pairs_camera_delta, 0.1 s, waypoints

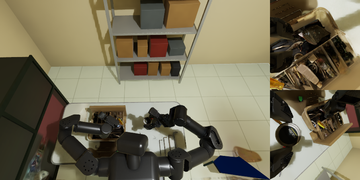R 94 253 1184, -54 18 82, 50 -72 49, 68. L -224 345 1291, -24 47 85, 52 -68 52, 33. Camera 1392, -2 -57 -82

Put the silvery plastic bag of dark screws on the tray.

R: position x=+0 y=+0 z=+0 rotation rx=+0.6 ry=-0.2 rz=+0.3 grip=-11 | L: position x=-16 y=-6 z=+2 rotation rx=+0.8 ry=+3.4 rz=+11.3 grip=+4
